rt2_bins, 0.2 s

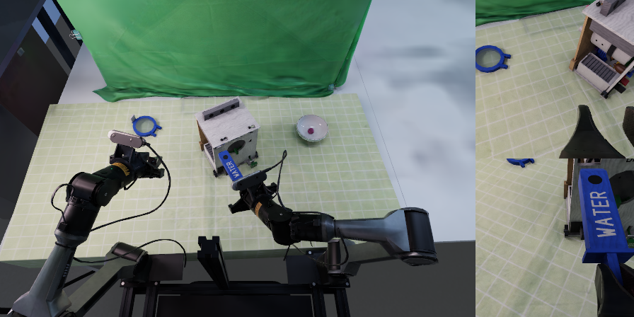R 183 -27 196, 68 39 -62, 48 -88 -2, 8. L 226 222 288, 69 -25 -68, -31 -95 4, 32. Camera -136 -10 934, 49 0 -87, 1 -100 0

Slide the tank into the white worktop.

0 132 131 128 128 128 128 255 128 128 128 128 128 128 171
